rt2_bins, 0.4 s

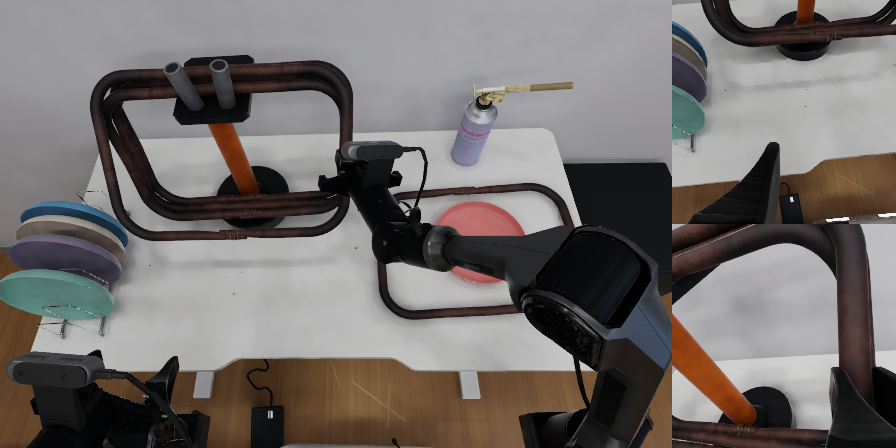R 440 14 263, 89 35 -28, 26 -91 -32, 18. L 84 295 308, 75 -7 -66, -8 -100 1, 100. Camera 1 4 844, 47 4 -88, 0 -100 -5

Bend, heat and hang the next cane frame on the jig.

0 131 128 113 126 117 129 255 128 128 128 128 128 128 0
